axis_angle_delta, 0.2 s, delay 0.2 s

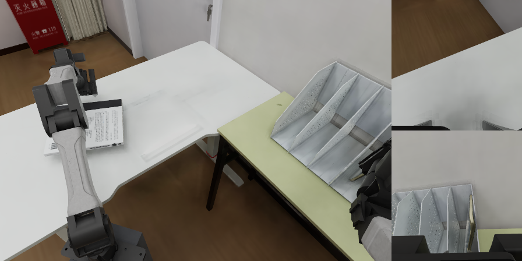R 340 -352 229, 87 -48 -13, -49 -86 -16, 27. L 519 636 24, 59 32 -74, 48 -88 0, 74. Camera -119 -4 716, 64 17 -75, 27 -96 2

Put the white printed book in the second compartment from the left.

right position: -0.6 0.3 -1.8; rotation: 0.21 0.98 -0.01 3.7
left position: -1.1 -1.4 -1.3; rotation: -0.20 0.85 -0.50 2.0
